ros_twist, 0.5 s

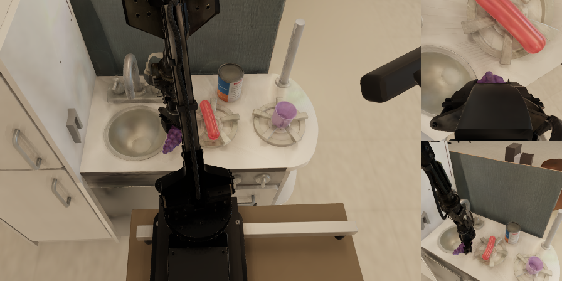R 240 43 58, 1 -1 -100, -61 -80 0, 39. Camera -200 1 718, 54 -4 -84, -3 -100 3

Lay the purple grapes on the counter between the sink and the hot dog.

twist: {linear: {x: -0.008, y: 0.000, z: -0.044}, angular: {x: 0.00, y: 0.00, z: 0.00}}
gripper: {position: 0.000}
